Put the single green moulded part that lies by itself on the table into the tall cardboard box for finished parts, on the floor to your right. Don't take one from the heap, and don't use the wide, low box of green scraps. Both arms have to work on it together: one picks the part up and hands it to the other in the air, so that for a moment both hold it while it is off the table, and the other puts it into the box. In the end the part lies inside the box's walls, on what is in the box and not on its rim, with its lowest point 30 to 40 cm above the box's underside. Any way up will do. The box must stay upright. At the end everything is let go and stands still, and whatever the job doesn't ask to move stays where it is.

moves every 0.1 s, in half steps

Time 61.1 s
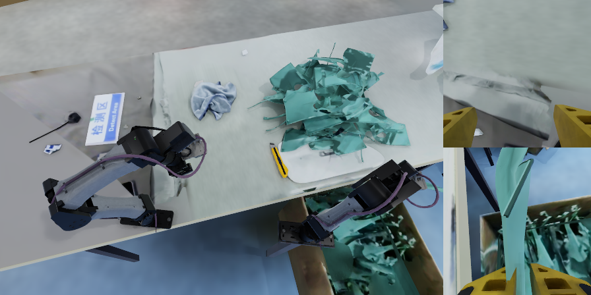C560 R682724330576565510501514401009 L468674340521590538538529412060

R535572448522560495491
R533572448522560493491
R531572448524560491491
R531572448524560491491
R531570450523560489491
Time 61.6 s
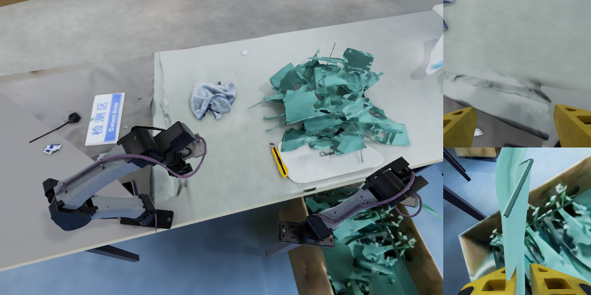C560 R686741323576565495469529409009 L468674340521590538538529412060

R532570452525558487491
R529572450525556487491
R523576451523556487491
R521578451523554487491
R518580453523552485491
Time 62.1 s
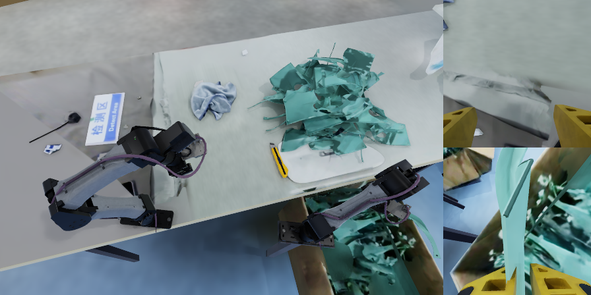C560 R691757318576563484446547430009 L468674340521590538538529412060

R513584451523550485491
R509586449521548487491
R507586452521548487491
R506586454521546487491
R502588454521544487491
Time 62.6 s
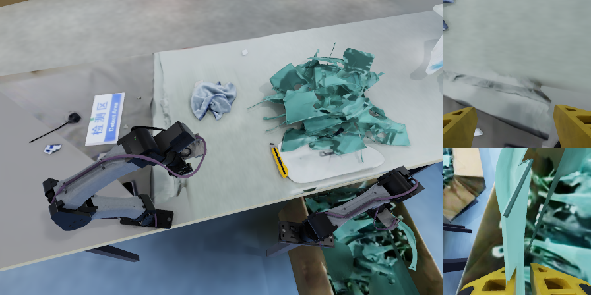C560 R694773314576561477436563456009 L468674340521590538538529412060

R495592452517540489491
R489596448514538491491
R487594451512534491491
R483596451510532493491
R479596451510530493491
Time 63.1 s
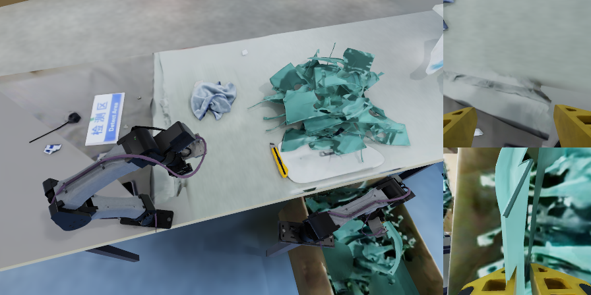C560 R695789310576559473435572477009 L468674340521590538538529412060

R477594451508528496491
R471596449504524498491
R469596450500522500491
R467592452496518500491
R468570458494514502491
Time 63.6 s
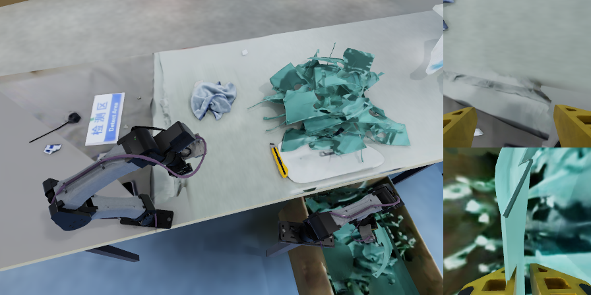C560 R694807306576558471437577492009 L468674340521590538538529412060

R466560460490512505491
R468552462488510505491
R468554462488508507491
R462554460486508509491
R460550460487508511491
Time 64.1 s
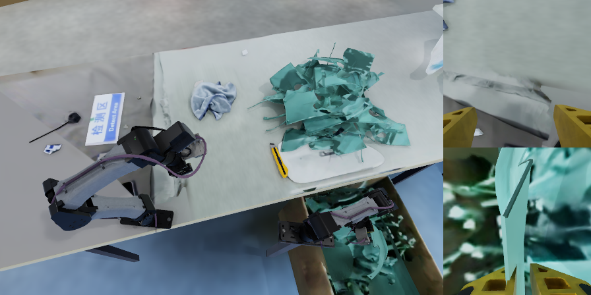C560 R693814304576557470439579495009 L468674340521590538538529412060

R464544464486506509491
R466540466486506509491
R466540466486506509491
R464542466487506511491
R464540466487506511491
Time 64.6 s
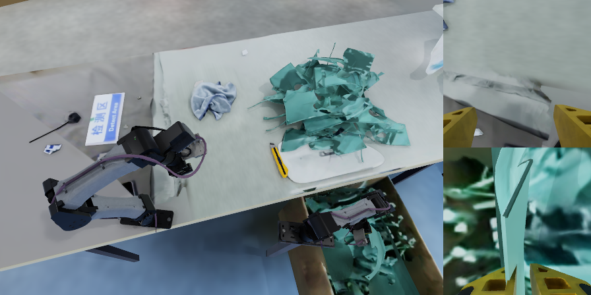C560 R693817303576557470439579495009 L468674340521590538538529412060

R464536468487506511491
R466530468487504511491
R466526470487504511491
R468526470487504511491
R466526472487504513491
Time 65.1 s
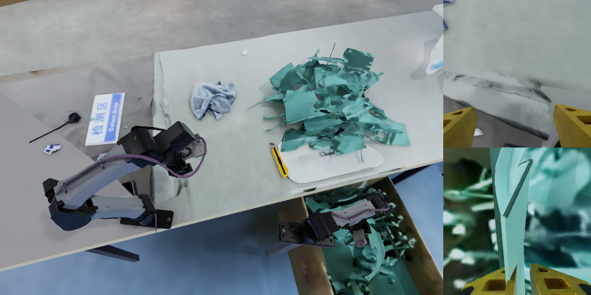C560 R692818303577557469440580496009 L468674340521590538538529412060

R466528472487504513491
R469526474487504513491
R473520479489504511491
R483512487490502507491
R494502494494500504491
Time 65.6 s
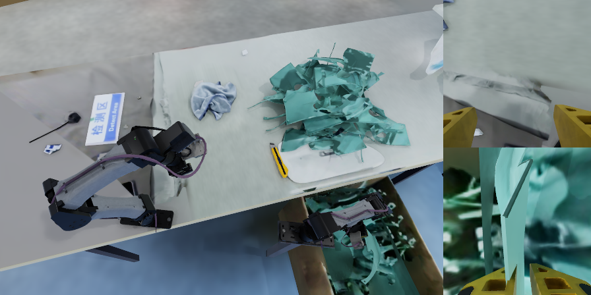C560 R689821299574558465436576493009 L468674340521590538538529412060

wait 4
R502498502
R504496502
R504498502
R504498502
R504496502
R504498502
R504498502
R504498502
R504498502
R504498502
R504498502
R504504502
R504510502
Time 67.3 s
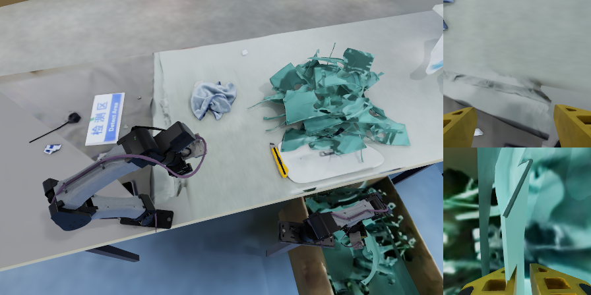C560 R688822299573559465435575491009 L468674340521590538538529412060

R502514502
R494522498
R484532495
R478536493
R480536495
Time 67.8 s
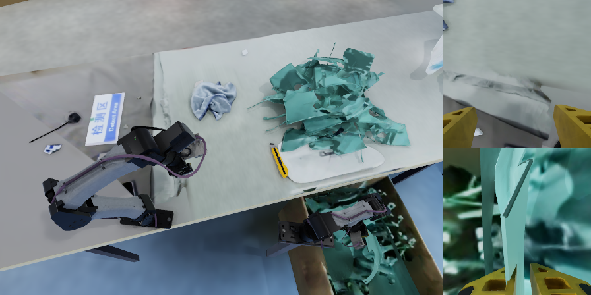C560 R690822300574557465437577492009 L468674340521590538538529412060

R484534495
R486532497
R484532495
R482534495
R482534495
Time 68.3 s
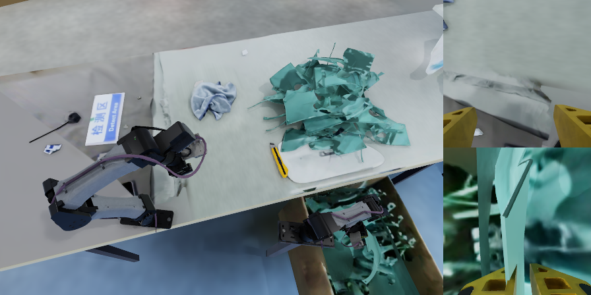C560 R691825300575556465438578492009 L468674340521590538538529412060

R478540495498500506492
R500500500500500500492
R500500500
hold
hold
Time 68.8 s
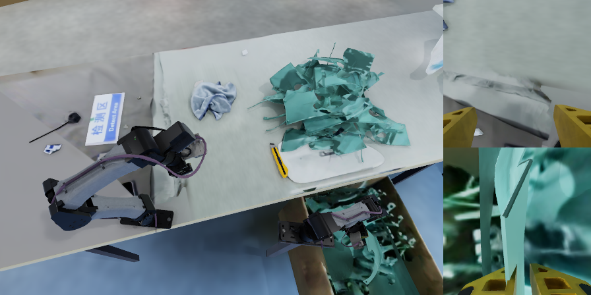C560 R692825300576555464439579492009 L468674340521590538538529412060

R500502502500500502540
R500502502500500502540
R500500502502500500540
R502498502502500500533
R502498504502500498525
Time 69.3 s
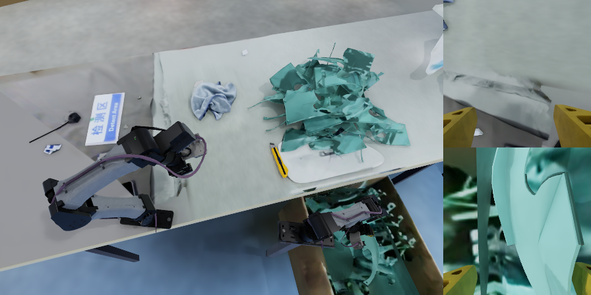C560 R691826299575556464438578491071 L468674340521590538538529412060

R504498502502500498509
R504496504
R504496504
R504496502
R481496513
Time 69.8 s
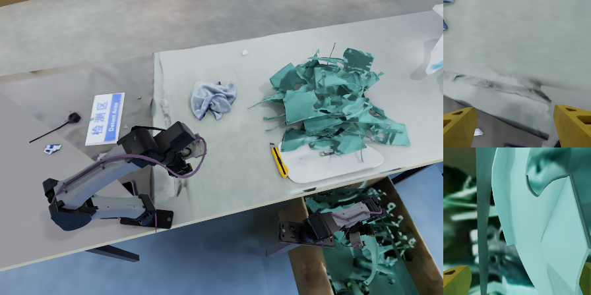C560 R691826299575556464438578492079 L468674340521590538538529412060

R459496524
R445478529
R446456535
R469410526500504492500
R495374516501506488500
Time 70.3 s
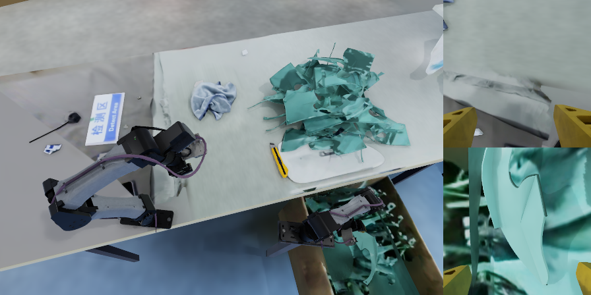C560 R679820304572560466434574490079 L468674340521590538538529412060

R512352507501506486500
R518348507501506486500
R512356503499504488500
R502366500498504492500
R498370498496502496500
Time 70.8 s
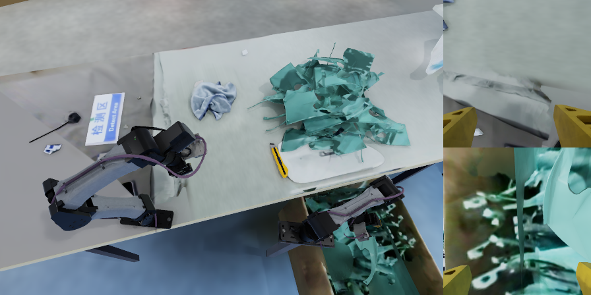C560 R681790305575556466438578493079 L468674340521590538538529412060

R498372498
R496374498
R494378496494502502500
R488426495492502504500
R484474493490502509500
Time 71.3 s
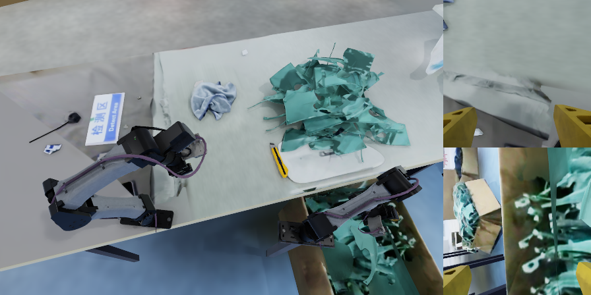C560 R684764306578553467443582495079 L468674340521590538538529412060

R480514491491502511500
R475526489491502513500
R480520491492502508500
R482518493492502506500
R484514493492502506500
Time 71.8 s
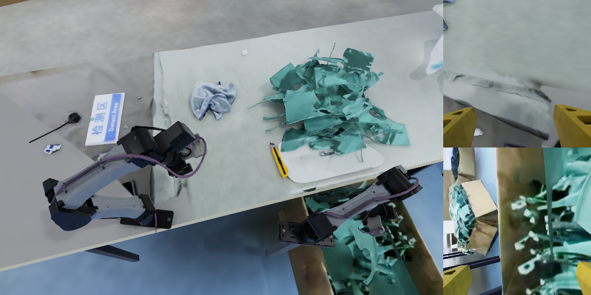C560 R683764305576554465440580494079 L468674340521590538538529412060

R488514495494500504500
R490512495
R494508494
hold
R504496502
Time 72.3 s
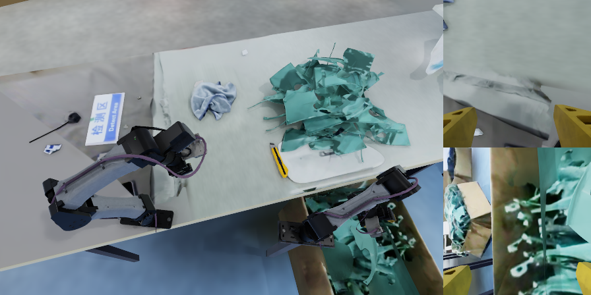C560 R681766305575555464438578492079 L468674340521590538538529412060

R504496502
R504496502
R504496502
R504496502
R504496502
R504498502
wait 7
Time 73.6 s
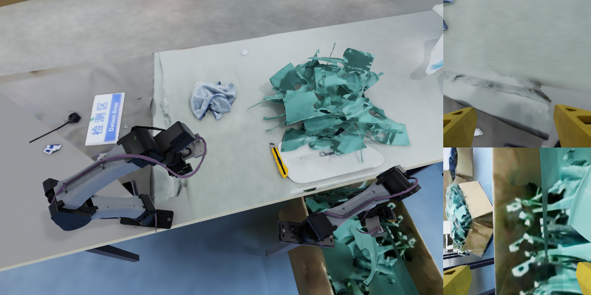C560 R681766305575555464439579492079 L468674340521590538538529412060

hold
hold
hold
hold
hold
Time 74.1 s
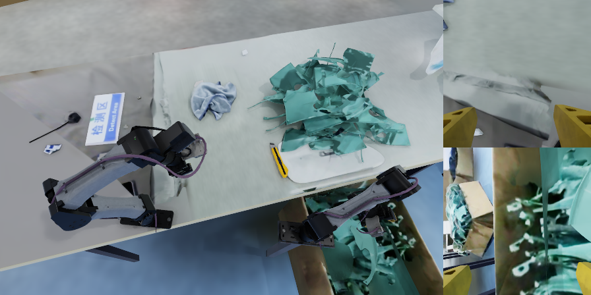C560 R681766305575555464439579492079 L468674340521590538538529412060

done
